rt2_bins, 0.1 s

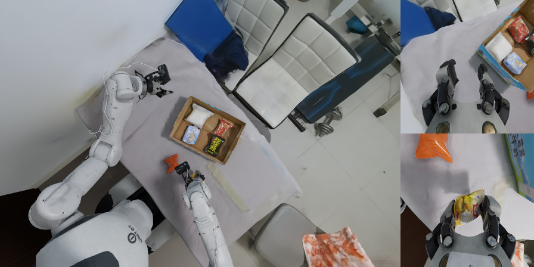R 371 -6 91, 3 20 -98, 99 -14 0, 60. L 565 434 200, 66 -25 -71, -34 -94 1, 47. Camera 498 86 1146, 5 7 -100, 78 -62 -1

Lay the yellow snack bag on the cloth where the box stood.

0 136 119 128 128 126 125 212 128 128 128 128 128 128 154
